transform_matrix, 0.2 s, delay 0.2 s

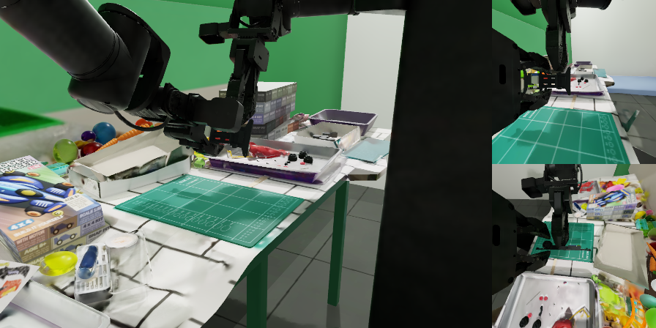R 234 -8 148, -18 38 -91, 39 -82 -42, 33. L 260 15 116, 38 -83 -41, -18 37 -91, 42. Camera -387 486 307, 73 -61 -30, -64 -77 0
right matrix: 0.904 0.388 -0.179 0.234 0.428 -0.821 0.377 -0.008 0.000 -0.418 -0.909 0.148; gripper: 0.033
left matrix: -0.907 -0.175 0.382 0.260 -0.421 0.374 -0.827 0.015 0.002 -0.911 -0.413 0.116; gripper: 0.042

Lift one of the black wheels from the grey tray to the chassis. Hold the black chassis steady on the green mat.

right matrix: 0.904 0.388 -0.180 0.240 0.428 -0.821 0.377 -0.017 -0.001 -0.418 -0.909 0.169; gripper: 0.040
left matrix: -0.906 -0.179 0.383 0.261 -0.423 0.381 -0.822 0.017 0.002 -0.907 -0.421 0.113; gripper: 0.000
